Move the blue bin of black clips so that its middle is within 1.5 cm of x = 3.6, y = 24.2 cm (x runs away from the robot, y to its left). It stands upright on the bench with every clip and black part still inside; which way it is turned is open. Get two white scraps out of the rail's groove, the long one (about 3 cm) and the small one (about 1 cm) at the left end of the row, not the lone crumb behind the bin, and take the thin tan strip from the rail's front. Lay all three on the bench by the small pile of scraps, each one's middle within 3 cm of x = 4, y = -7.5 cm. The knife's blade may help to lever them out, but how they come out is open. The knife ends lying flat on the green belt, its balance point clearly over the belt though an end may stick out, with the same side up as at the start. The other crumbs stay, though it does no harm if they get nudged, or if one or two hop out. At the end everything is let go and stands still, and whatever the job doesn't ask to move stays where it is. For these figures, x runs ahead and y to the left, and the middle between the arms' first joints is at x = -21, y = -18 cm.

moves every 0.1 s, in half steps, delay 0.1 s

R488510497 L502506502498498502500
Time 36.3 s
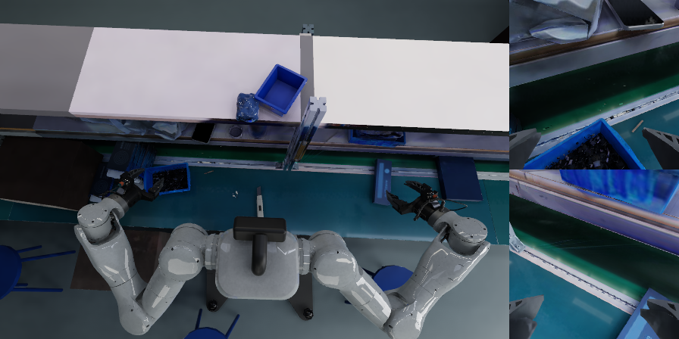C572 R633730306466560573590498544079e604711202 L405728318535557574590501457079e413724205

R475522493502498500500 L505512505496494502500
R445546487504494502500 L513524508492490503494
R424564483503490504500e455510458 L517534510489488505494
R408576477503490504500e447506453 L523544513485486504490
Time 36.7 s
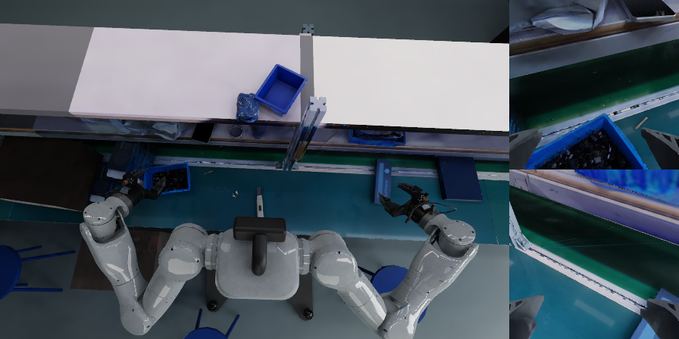C572 R624737304463557573588497547079e598713198 L406733320528562573593501464074e413724204

R405584472502490504500 L526552515483482506493e500502502
R403582472501490506500 L532554518483480506490e475458487
R402580474503490506500 L534558516481480504493
R402578476503490506500 L531568510475480503490
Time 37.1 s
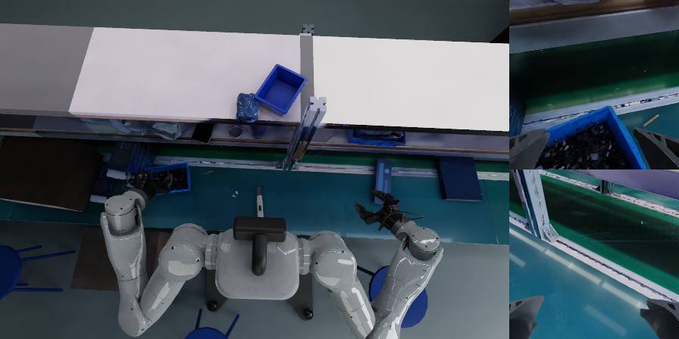C572 R605754299456555572585498553079e587715190 L410742324515570570598501479062e409719205

R400576476503490506500e449504474 L531570510473480503493e424418525
R394568477501490506500e451500476 L533572510473480505490e427444550
R388564476501488506500 L533574510473478505493e435478569
R383552482503488504500 L535572510474478501490e439490585
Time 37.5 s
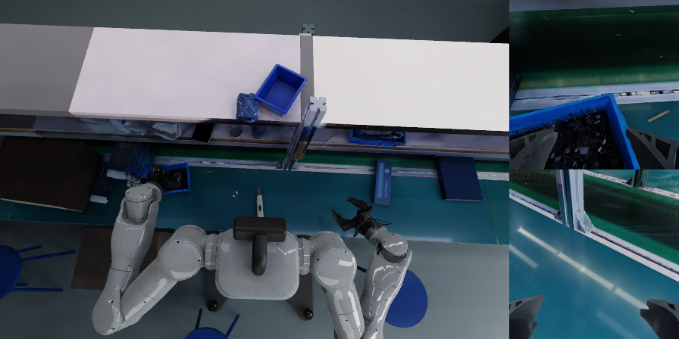C572 R585768295450552569580499559079e576717186 L415754327504580560600501493050e397708211

R381544484502490504500 L535568514476478499493e436478599
R377532487500490504500 L529560514478480501491
R374522489500492504500 L523552511480484500494
R372512490502492504500 L517536510486488498494
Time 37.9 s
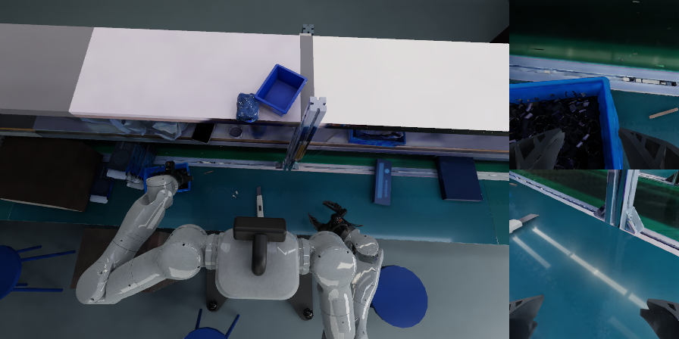C572 R562776292445551566577499564079e566716182 L421766329496588547600499509039e387704228

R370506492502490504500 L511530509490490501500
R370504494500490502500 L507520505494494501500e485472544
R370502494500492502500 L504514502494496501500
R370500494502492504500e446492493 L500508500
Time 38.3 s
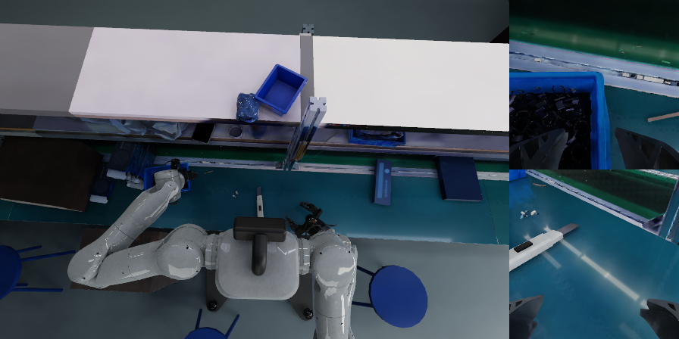C572 R537778291441551563572499569079e557714180 L423770331494591542599500514036e383699238

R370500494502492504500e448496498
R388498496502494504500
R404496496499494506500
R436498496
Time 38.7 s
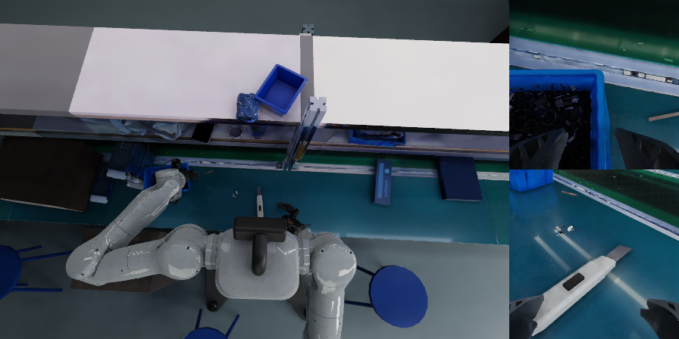C572 R515779289438551559569499573079e549714180 L423770331494591541599500515036e383698240

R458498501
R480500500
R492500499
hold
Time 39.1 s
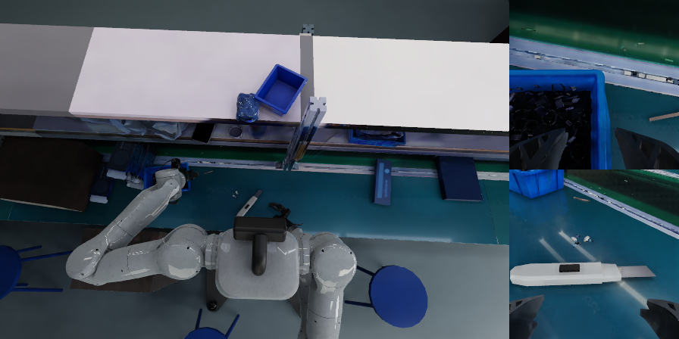C572 R509779290437550559568500573079e548714180 L423770331494591541599500515036e382698240

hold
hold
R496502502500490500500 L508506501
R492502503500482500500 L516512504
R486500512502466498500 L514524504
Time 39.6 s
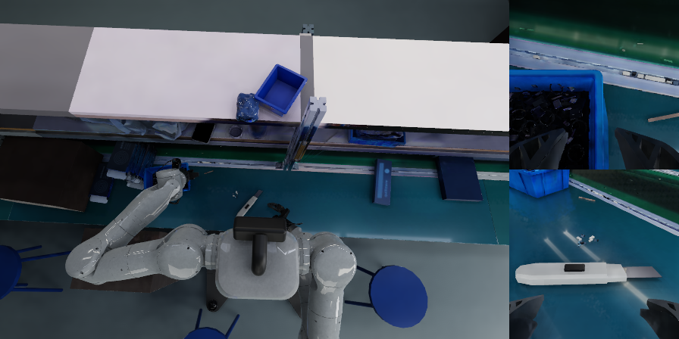C572 R508779289433550555564501577079e551719183 L424771331493591542599500515036e382697242

R480500516502452498500 L508532501
R481500524504446498500 L502526496
R481502526504444498500 L500518496
R479502528504442498500 L500510498500500498464
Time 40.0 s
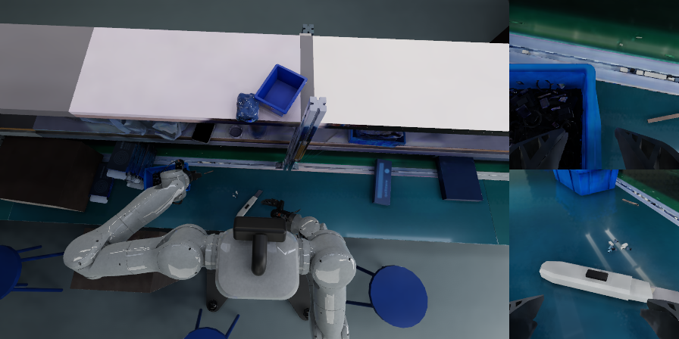C572 R503780290417550526531502595079e564735197 L425776332493591542599500515036e381695245

R479500528506442499500 L500504498500500500464
R479500528506442499500e584556655 L500502498500500500478
R479500526504442498500e579538663 L502502498500500500493
R481512520502448496500 L502502498500500500493
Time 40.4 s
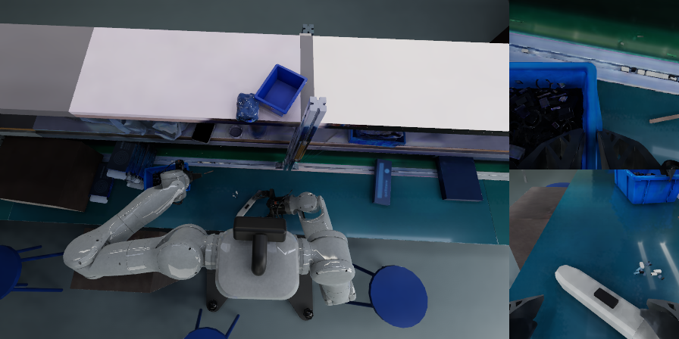C572 R498780293414549490489501599079e576748223 L425776332493591542599500515009e381695246

R476514519504456498500 L502502498500500500493
R471526509502476500494e515504574 L502498498
R468534502502492500494e521494541 L502494498
R483536492500496498495 L501494494
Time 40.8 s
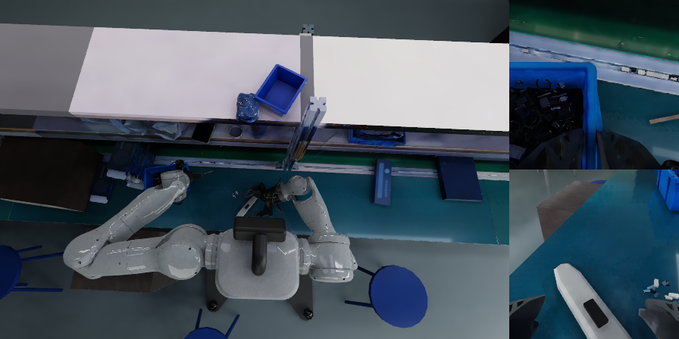C572 R492785295417550475471500596074e580750240 L425776331493591542599501515009e382695244

R489522495 L501496490500504498493
R496510500500500500460e524490517 L501498478500508498493
R498502500500500500460e534484520 L500498468500512498493
R506504501500500496460 L499498460500514500493
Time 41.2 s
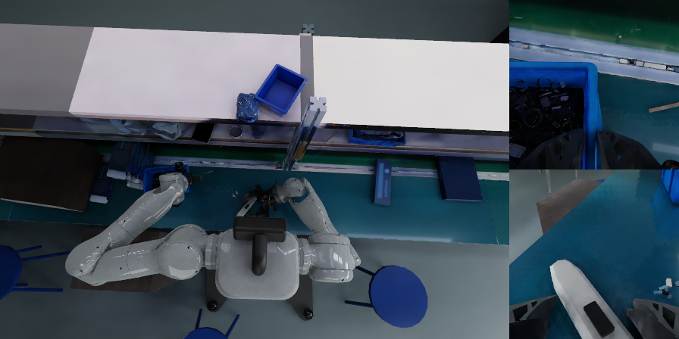C572 R490788294417549475471500596041e583749243 L425776327496591542600500509009e383698237

R504502498500500498460 L499498456500514500493
R504504498500500498467 L498500453500514498493
R504506497498500498468e524488515 L498500453500514498492
R504506497498500498469e528484520 L495500457500512500492e523484440
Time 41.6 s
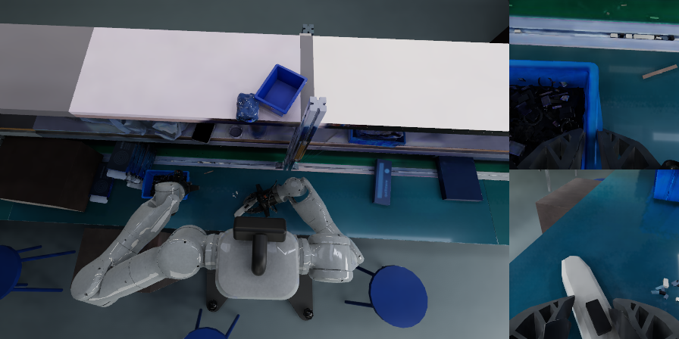C572 R490787294416549475472500596030e586748245 L424776318501591542600500498009e388701223

R506508497500498496470 L497498459500512500492e520478450
R506492499500498498471 L496500469498508502492
R506478499500498498471 L494500479498504502492
R504470498 L497502492
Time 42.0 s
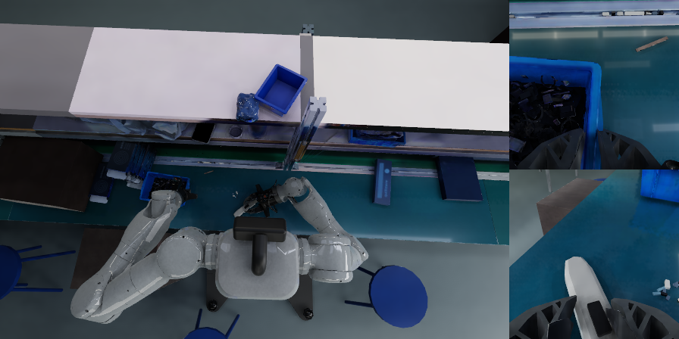C572 R490786294417550474470500595018e589746247 L424776313504591542600500491009e391698215

R502468502500500500482e522486515 L498506496
R502480502e519488512 L498504498
R504494502 L498502498
hold
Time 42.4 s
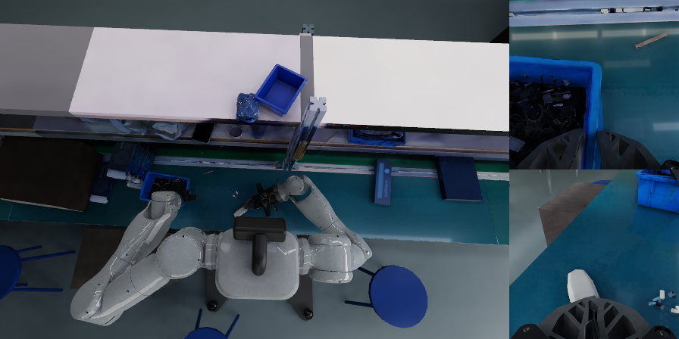C572 R491782294417549474471501596000e591745249 L424776312504591542600500491009e391698214

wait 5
R500502500502494500540
R500502500500488500540
R502504502500482500540
R500504504500476500522e499492558
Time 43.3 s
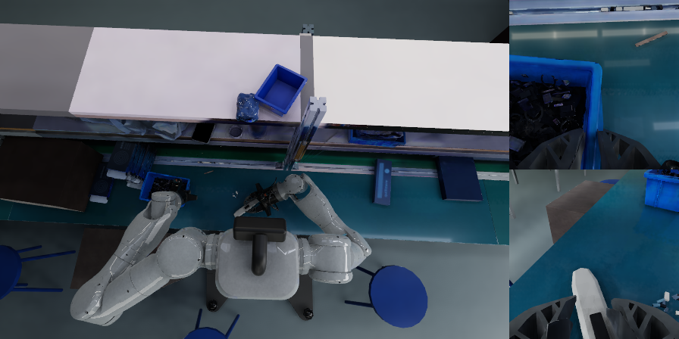C572 R491782293420550467462500593043e591744253 L424776312504591542600500491009e391698214

R499504506500478500509e503488561
R503506508502482498500
R502520504502492498500
R498530504
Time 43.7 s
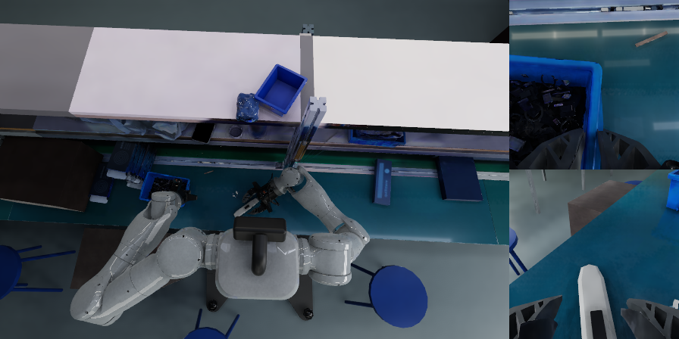C572 R491783294424550458451500587051e590743261 L424776312504591542600500491009e391698214

R498530500e510488517
R498526498e514486520
R506518501500498498460
R502506500498500500460
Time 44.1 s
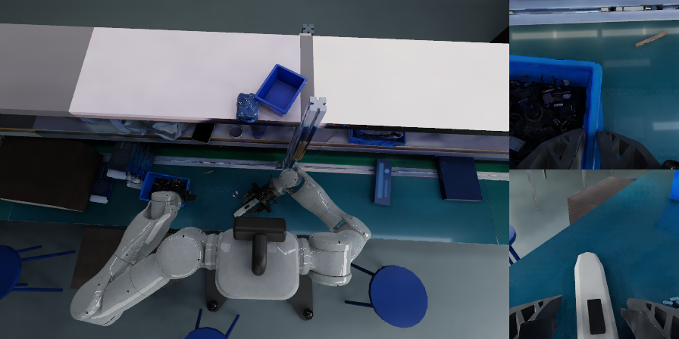C572 R491788294425550458451500587039e591742263 L424776312504591542600500491009e391698214

R500500502500500500462
R500502500500500500472
R500502500500500500472
R500500500500500500472
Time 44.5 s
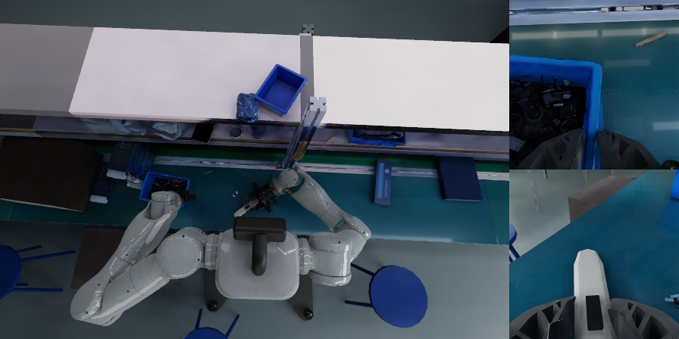C572 R491788294425550458451500587028e591742263 L424776312504591542600500491009e391698214

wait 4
R500486500
R500470500
R500464502
R500468504
R500482504e512486514
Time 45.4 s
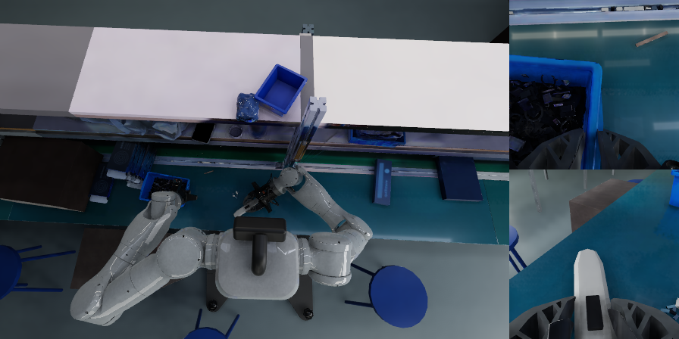C572 R491783293425550458451500587028e593741264 L424776312504591542600500491009e391698214

R500492502e511488511
hold
hold
hold
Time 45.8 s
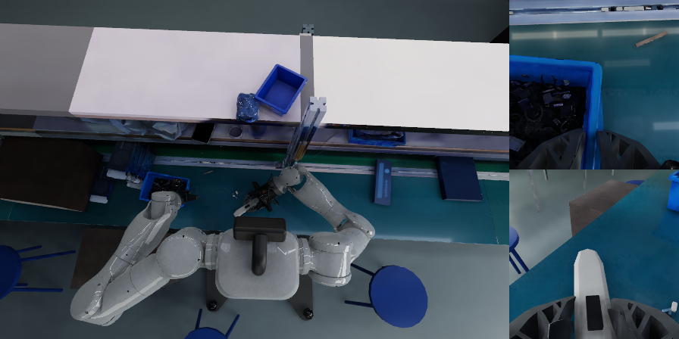C572 R491782294425550458451500587028e595739264 L424776312504591542600500491009e391698214

hold
R512500501500506502490 L500500500500500500520
R524500501500512502490 L500500500500500500520
R555502499498526500490 L500500500500500500516
R575500499498536500490
R591504495498540498490 L503488504
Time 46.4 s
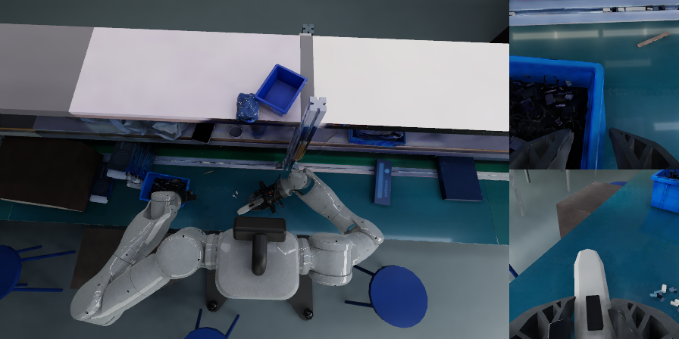C572 R500781295418549472467499594028e603733256 L424776312503591542600500491028e391698215

R594504493498540498490 L503474510
R596506490496540498490 L515464528498492500505
R596506490496542498490 L527464542496486500505
R596508488496542498490 L550476556498478500513
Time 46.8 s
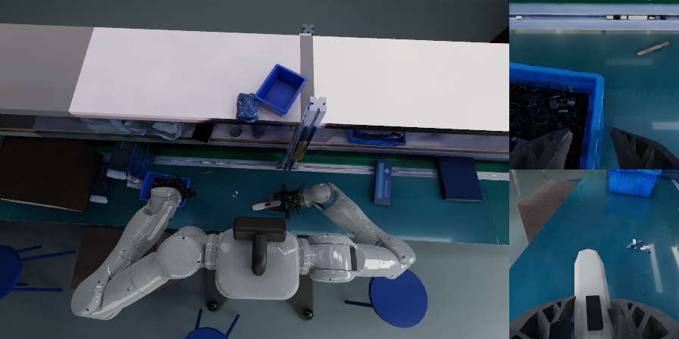C572 R518780297413549499498498600028e617713243 L426771316501592539600500498032e388697226

R594510485496540498490e543360493 L559492562496470500511
R597510484495538495490e529348540 L563502558494470501516
R593510479495538495490 L557502561494470503511
R598510486495538495490 L550528554494474503512
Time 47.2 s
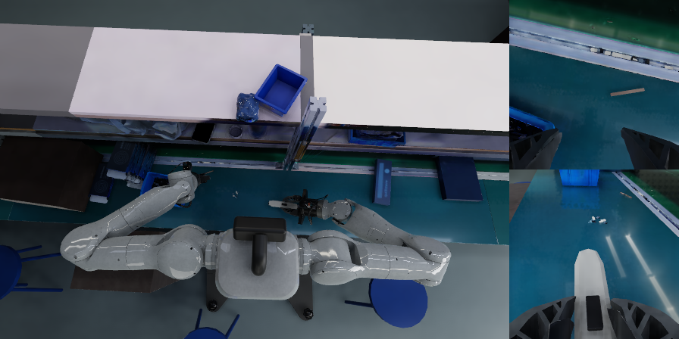C572 R537780298416548526529498596028e624687246 L439770328493594534597498524051e383687260

R594510485494538497490e487410577 L546552554498480504507
R596510488494540497490e486434565 L531570530496490502500
R593516477492538497490 L520572517
R594510493496540498490 L507554505
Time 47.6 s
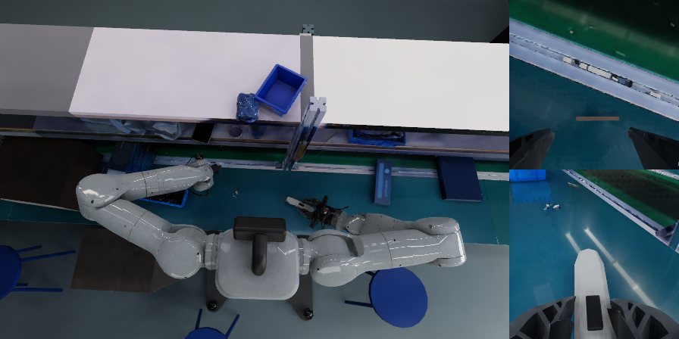C572 R556780297428549549556500583028e622672256 L445782336489594532594500533057e391676287

R594508507496540498490 L506534503
R586506535498538498490 L504516502
R578506556500538498490 L502506500e514482516
R558506584502532498490 Le514476516
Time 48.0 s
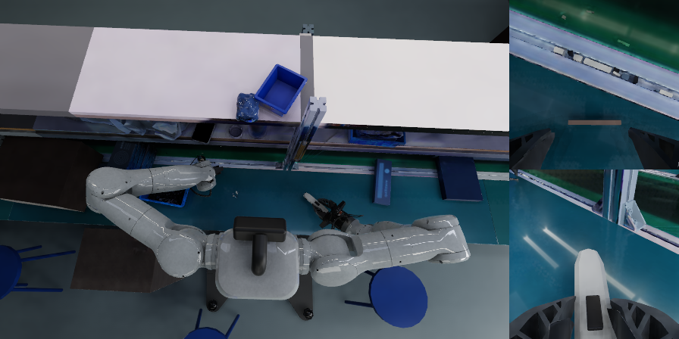C572 R573781303445550567577501563028e622671256 L446786336489594532594499533057e394677291

R542506602502526500490e507520473
R524502618502518500490e510534465
R515498629504514500490
R510496634506514501490
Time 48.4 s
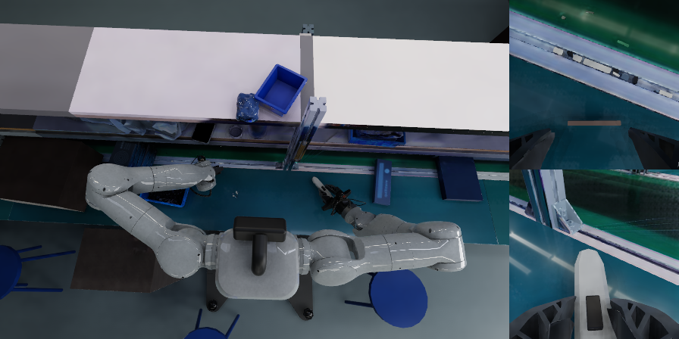C572 R579784324456552573586501551028e623678251 L446786336489594532595500533057e396675293

R510498634506514501490 Le509488509
R510496632506514501490 Le511486509
R514494633506516501490
R513492623506516503490
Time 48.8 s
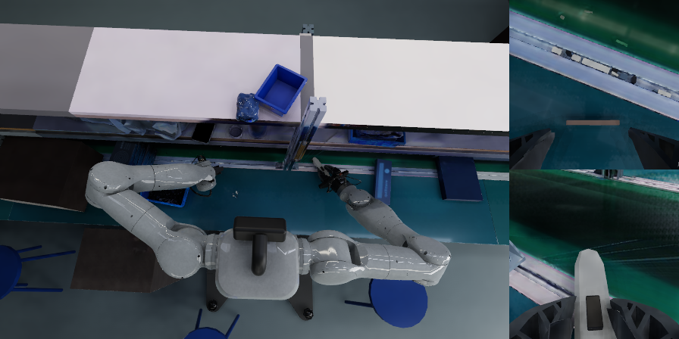C572 R581786348463553576590500544028e622699243 L446786336489594532595500533057e397673294

R509490612506514503490e459618509
R506500585506508503490e463590520
R504506565505506505490
R507514541
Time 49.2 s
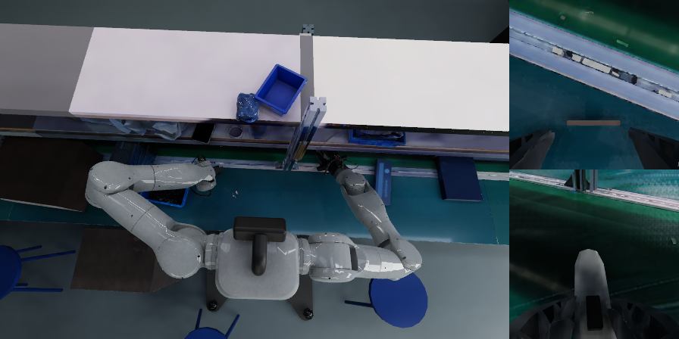C572 R582787365467550580592500538028e616718243 L446786336489594532595500533057e397673294

R503512525 Le507490507
R503508512 Le507490507
R502504504
hold
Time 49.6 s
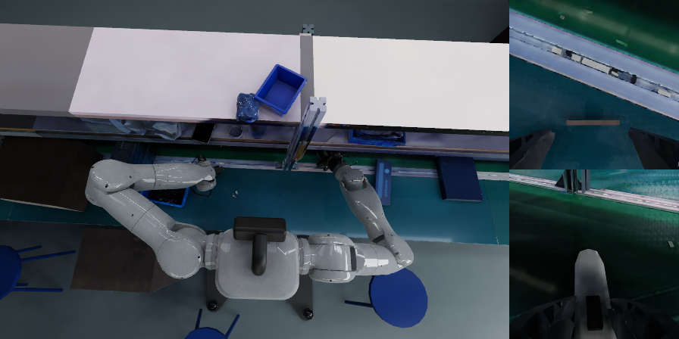C572 R582788368467549580593500538028e614722246 L446786336489594532595500533057e398672295

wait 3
R502502500498500500521 L499508508
R502502500498500500521 L498516514
R502500500500500500518 L499516510
L500514504
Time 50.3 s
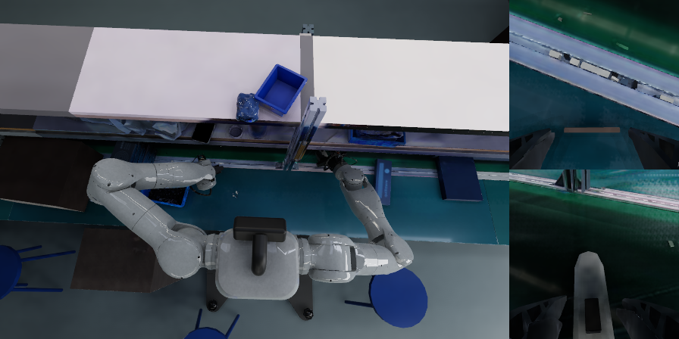C572 R582788368467550580593500538047e614722246 L446788338489594532595500533057e399672296

L500510500
L500506500
Le509492507
Le509492507
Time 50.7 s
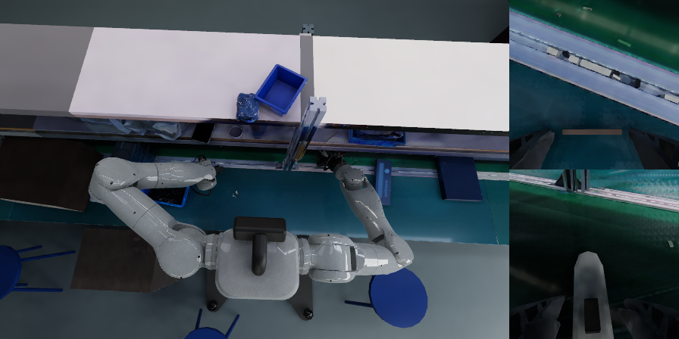C572 R582788368467550580593500538047e614722246 L446790338489594532595500533058e399673297

hold
hold
hold
hold
L500502500
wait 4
R506490487 L500502500500500500492
R509480473 L500502500500500500492
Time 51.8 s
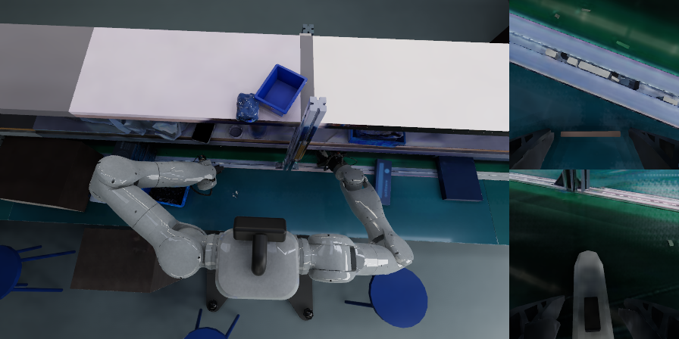C572 R583788367467550580593501537047e615718244 L446790338489594532594500533056e400672298

R519470440 L500502498500502500484
R527468411 L500500498500502500484
R534480389 L500488496500500500484
R516498421497496496500e526392503 L500488496500500500487
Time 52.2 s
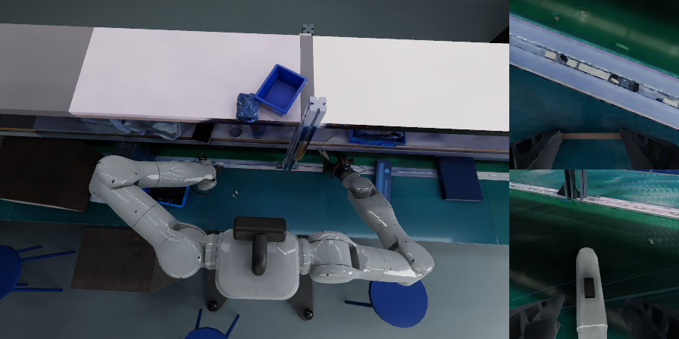C572 R590779354468547582593501536047e621701242 L446789338489594533595500532044e400672297

R499510423492492497500e513368574 L500480500500500500492
R507498438496500500500 L498486500500500500492e500486496
R527494411493496493500 L520480488500506500492e506484501
R530476389 L539472475500514500490
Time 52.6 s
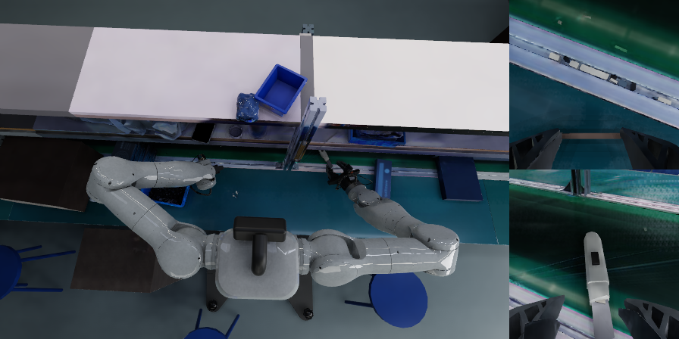C572 R592778340467548582593501537047e623676253 L447786337489594532595500531044e401670297

R533468395495498495500 L567474462502522500490
R527462415 L582482454504526500490
R515470445e490456485 L592496443502528500490
R510482465e498478468 L590502440502530500490
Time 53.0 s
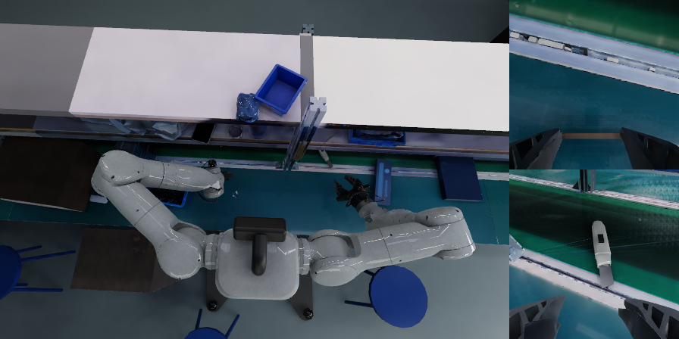C572 R597772322467551580592500538047e619661260 L461783329495593536599500515044e407668303

R503486490 L585508444502528500490
R498492498 L579512447500524500490
R496496502 L561518459500520500490
R496498502e506506468 L544522469500516500490
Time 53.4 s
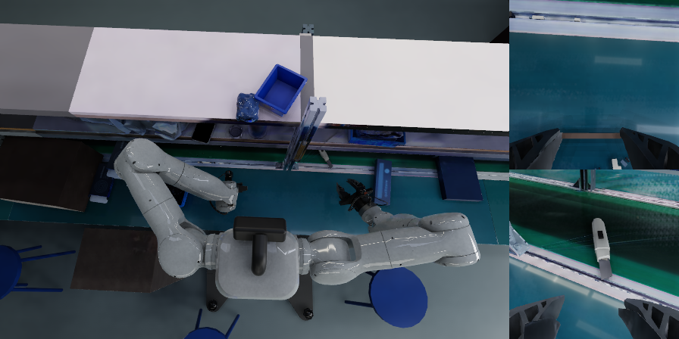C572 R598770321468550580593500538047e619659256 L477785319501593537600500498044e419671312

R496498502e509508463 L520522482500508500490e548504522
R497494506 L507520495e538496515
R496496503 L498510504
R496498502
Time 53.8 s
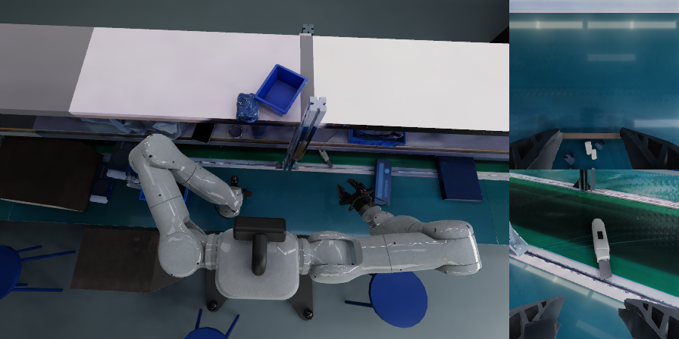C572 R598770321468550580593500538047e620659252 L480789317502593537600500495044e426672316

R496498502
R496500500
hold
hold
R496500502
R496500502
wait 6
L500500498500500500514
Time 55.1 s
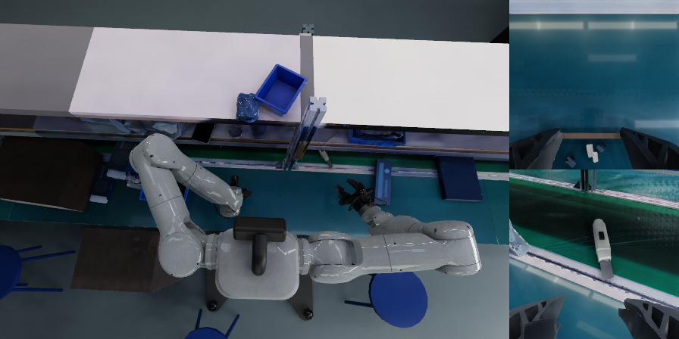C572 R598770321467550580593500538047e620659252 L480789317502593537600500495044e427672316

L500500498500500500508
hold
hold
hold
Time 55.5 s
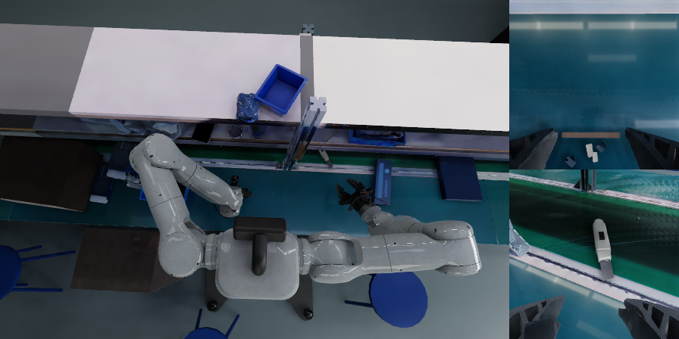C572 R598770321467550580593500538047e620659252 L480789317502593537600500495052e426672316

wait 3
L498484502
L498468502
L466472528504498500492
L433484550506500499492
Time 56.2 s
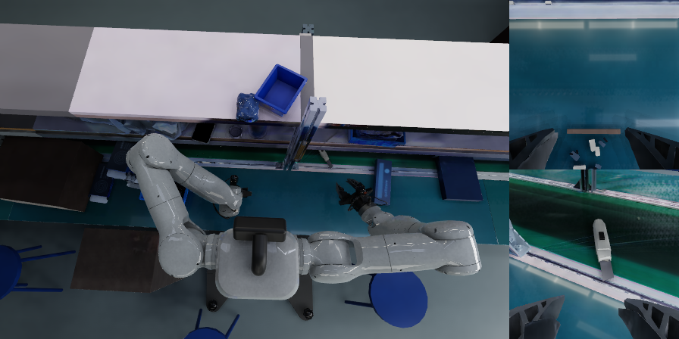C572 R598770321467550580593500538047e620659252 L478785318502593538600500494049e422668312

L404498563506498501488
L395502568506496501492
L393504570506496501488
L393506570508496501492
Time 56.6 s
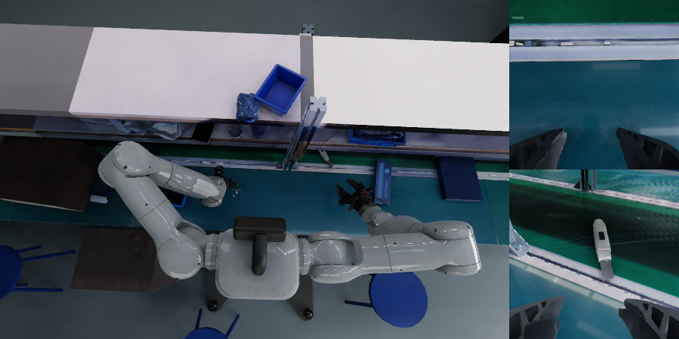C572 R598770321467550580593500538047e620659252 L459785331503591541600499494035e410662303

L395506570508498501488
L393506568506498501492
L406504559506496501490e461502457
L421502551506496501494e468508466
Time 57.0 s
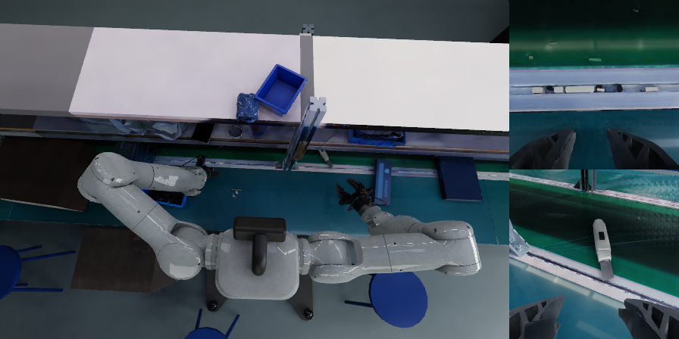C572 R598770321467550580593500538047e620659252 L439786344503589545600500494022e402660294

L450502534504498500495
L467500522
L487500508
L493500505
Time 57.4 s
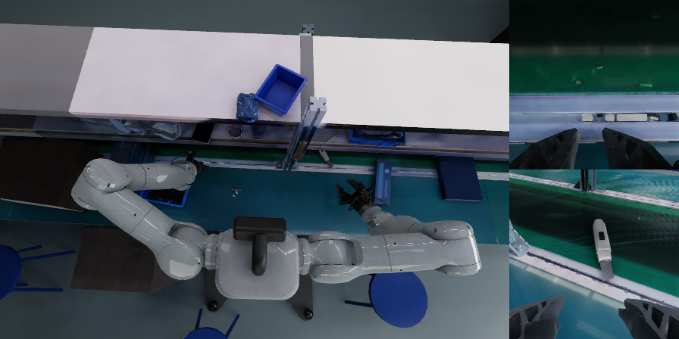C572 R598770321467550580593500538047e620659252 L432787348502588547600501495017e399661291

hold
hold
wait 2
L499508510
L500514520
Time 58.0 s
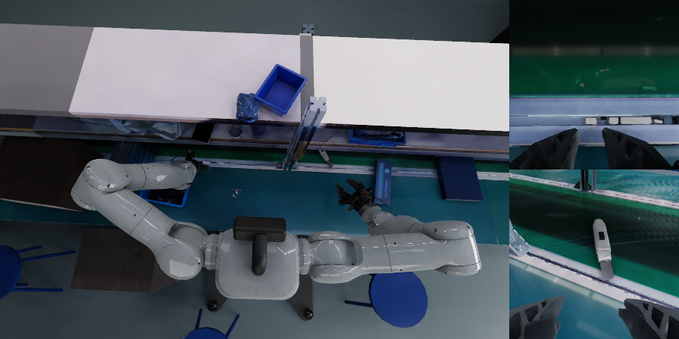C572 R598770321467550580593500538047e620659252 L432787349502588547600500495017e399662292

L502516516
L503514506
L502512500
L502508500
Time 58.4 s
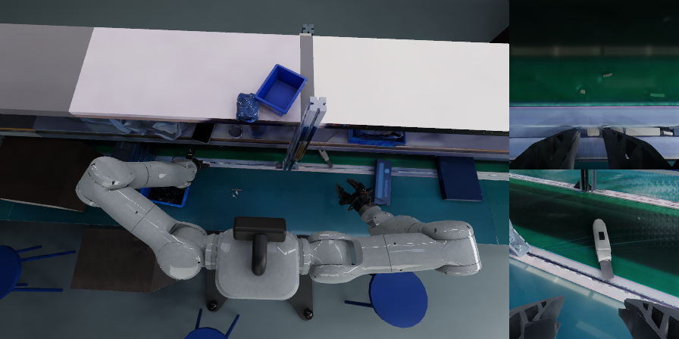C572 R598770321467550580593500538047e620659252 L432790351502588547600500495017e400664294

L502504500
L502504498
L498504500
L494502499
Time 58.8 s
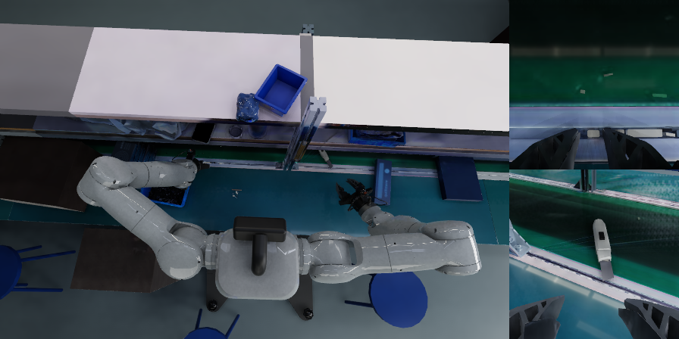C572 R598770321467550580593500538047e620659252 L432791351502588547600500495017e400664294

L492504501
L490504501
L494504501
L498504500
